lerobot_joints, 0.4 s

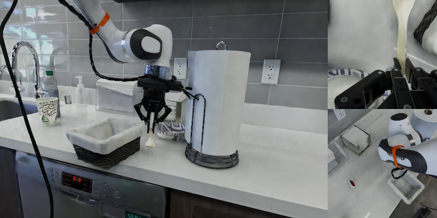R joints 27 20 -36 -117 12 125 -53, 544 -82 58, -15 -1 -99, -58 81 8, 13. Camera 2 -456 290, 83 50 -23, 52 -85 3
{"j1.pos": 26.7, "j2.pos": 19.9, "j3.pos": -36.3, "j4.pos": -116.9, "j5.pos": 12.1, "j6.pos": 124.6, "j7.pos": -53.2, "grip.pos": 15}

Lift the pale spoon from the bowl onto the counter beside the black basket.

{"j1.pos": 26.6, "j2.pos": 26.1, "j3.pos": -39.3, "j4.pos": -113.9, "j5.pos": 13.9, "j6.pos": 122.3, "j7.pos": -31.3, "grip.pos": 0}
